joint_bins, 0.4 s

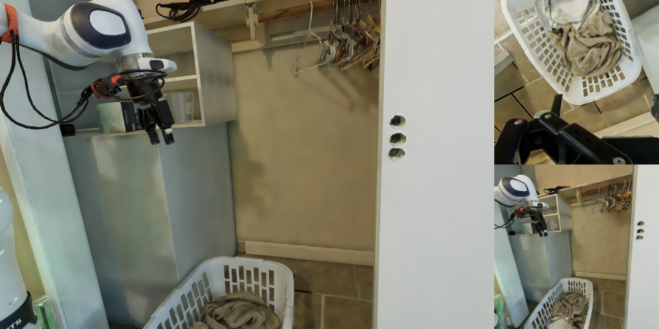R joints 15 -39 -6 -141 -10 110 17, 380 27 -17, 14 -9 -99, 6 99 -8, 83. Camera 78 -592 60, 68 70 -22, 70 -71 -7

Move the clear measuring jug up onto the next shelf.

190 139 111 135 61 209 187 253
